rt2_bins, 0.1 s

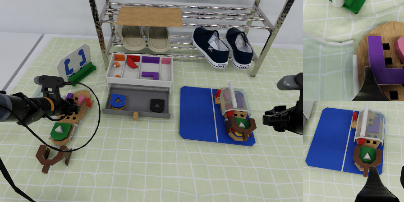R 270 -278 204, 65 6 -76, 9 -100 0, 31. L 398 321 35, 66 -4 -75, -7 -100 0, 40. Camera -20 18 579, 64 1 -77, 5 -100 2

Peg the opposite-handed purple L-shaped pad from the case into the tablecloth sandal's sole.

0 128 128 128 128 128 128 174 128 128 127 128 128 128 255
